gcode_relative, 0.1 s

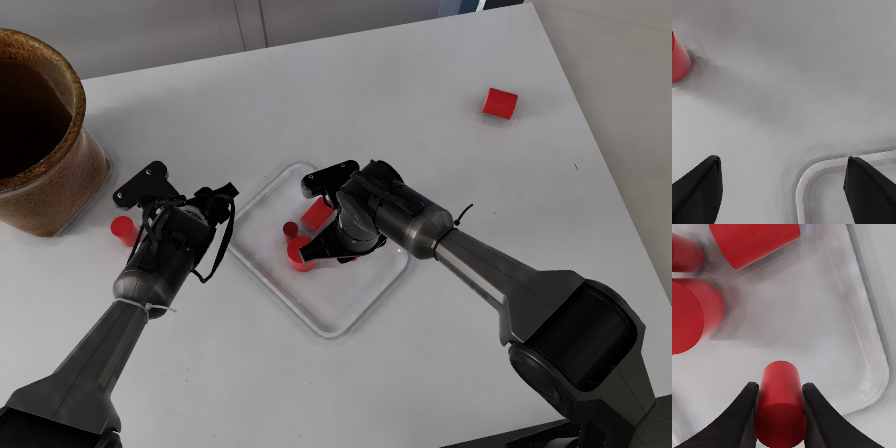R 352 -82 89, 8 4 -100, 22 -98 -2, 23. L 433 146 102, 47 10 -88, 45 -88 14, 66. Camera 83 -1 901, 35 -7 -93, -20 -98 0

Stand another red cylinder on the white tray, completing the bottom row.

T1 G91 G1 X-2.6 Y7.7 Z-1.4 A0.1 B-0.2 C0.4 S0.0
T2 G91 G1 X2.7 Y10.3 Z0.2 A1.0 B-0.2 C2.1 S64.5
